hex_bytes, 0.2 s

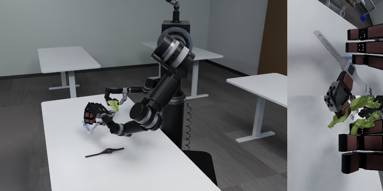R -232 787 1929, -25 15 -96, -88 38 28, 0, tips -24 94 154, -17 113 142, -21 96 85, -18 117 63. L -324 832 1727, 22 53 82, 97 0 -26, 31, tips -22 -98 157, -23 -141 156, -40 -148 123, -38 -167 97. Base. Camera 930, 0 34 94, 100 0 0

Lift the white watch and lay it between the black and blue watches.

8157FB80281280E801FFF8008008008008008008008008008008008008EB83B8117CF9C36BCC10800800800800800800800800800800800800800800805
